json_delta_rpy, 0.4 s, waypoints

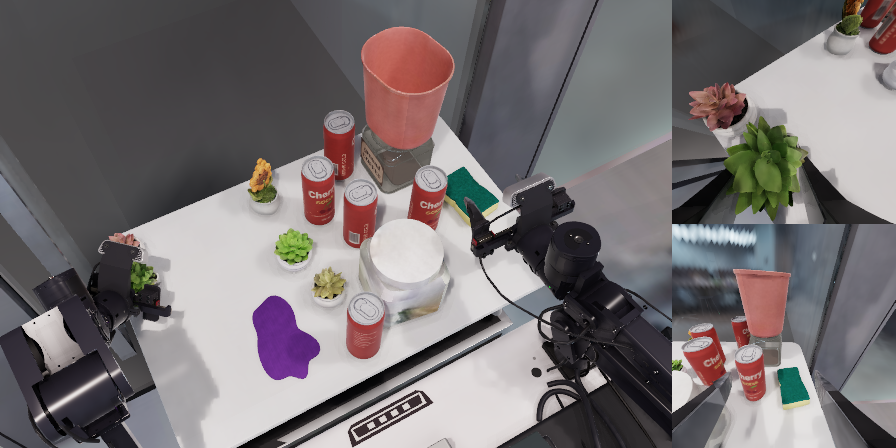R 244 -304 186, 99 -7 -14, -6 -100 6, 87. L 447 249 32, 55 -52 -66, -67 -74 2, 49. Camera -153 191 1035, 47 -25 -85, -47 -88 0

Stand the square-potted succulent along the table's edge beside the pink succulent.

{"left": {"position": {"x": 3.2, "y": 2.0, "z": -7.3}, "rotation": {"roll": 0.0, "pitch": -0.9, "yaw": -0.4}, "grip": 0.07}}
